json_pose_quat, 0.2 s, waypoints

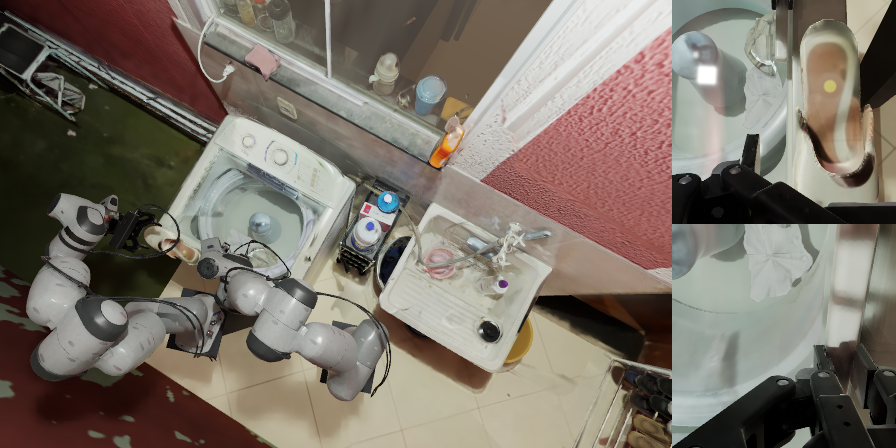R 229 286 344, 17 21 -96, -94 31 -10, 16. L 240 491 508, -5 -50 -87, -95 29 -12, 88. Camera 162 -201 1899, 19 4 -98, 21 -98 0
{"right": {"position": [0.229, 0.286, 0.344], "rotation": [0.133, -0.586, 0.799, 0.035], "gripper": 0.016}, "left": {"position": [0.240, 0.491, 0.508], "rotation": [0.169, 0.563, -0.785, 0.195], "gripper": 0.088}}

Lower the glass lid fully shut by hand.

{"right": {"position": [0.231, 0.285, 0.340], "rotation": [0.135, -0.587, 0.798, 0.032], "gripper": 0.000}, "left": {"position": [0.238, 0.491, 0.503], "rotation": [0.171, 0.563, -0.784, 0.197]}}
